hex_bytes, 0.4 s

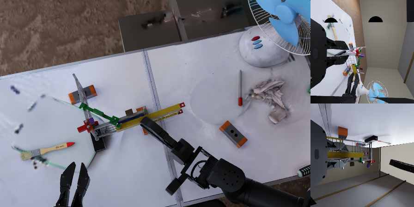R -31 1000 290, -77 -3 63, 2 -100 -3, 27. L -227 960 141, 7 24 97, 100 2 -8, 21. Camera 1112, 0 94 34, 100 0 0

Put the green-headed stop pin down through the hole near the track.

8137F88018158137ECD94800800800800800800CD9
